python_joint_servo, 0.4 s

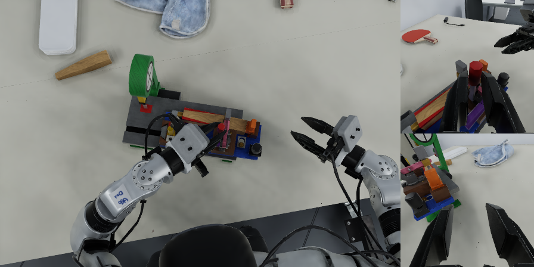R joints 19 -72 -8 -1 75 -7 47, 260 -244 111, 74 64 -21, 61 -76 -20, 35. L joints -54 29 -21 -34 -55 61 -3, 274 -71 176, 41 -88 -26, -91 -41 -5, 13. Camera 81 8 926, 25 -5 -97, -21 -98 0
right.servo_j([0.332, -1.253, -0.148, -0.017, 1.303, -0.127, 0.828])
right.gripper.move(0.035)
left.servo_j([-0.946, 0.506, -0.373, -0.600, -0.963, 1.070, -0.048])
left.gripper.move(0.013)

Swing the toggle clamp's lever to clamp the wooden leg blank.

right.gripper.move(0.036)
left.servo_j([-1.116, 0.420, -0.270, -0.381, -1.180, 1.308, 0.057])
left.gripper.move(0.000)
